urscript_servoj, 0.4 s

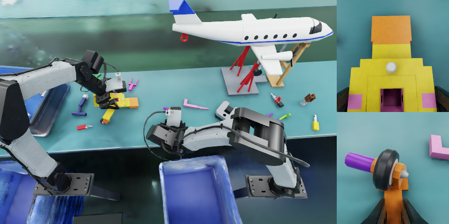R joints 71 128 73 -7 55 56, 276 -13 15, 87 0 -49, 0 -100 -1, 17. L joints -16 105 73 -46 20 58, 346 240 66, 9 -38 -92, -97 -23 0, 81. Camera -85 -3 714, 49 1 -87, 1 -100 -1
servoj([1.2464, 2.2272, 1.2797, -0.1194, 0.9682, 0.9854]) # right
rq_move(210) # right
servoj([-0.2843, 1.8338, 1.2782, -0.8072, 0.3485, 1.0199]) # left
rq_move(45) # left

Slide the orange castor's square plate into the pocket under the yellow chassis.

servoj([1.2442, 2.2307, 1.2840, -0.1313, 0.9570, 0.9853]) # right
rq_move(241) # right
servoj([-0.2849, 1.8339, 1.2782, -0.8072, 0.3463, 1.0181]) # left
rq_move(87) # left
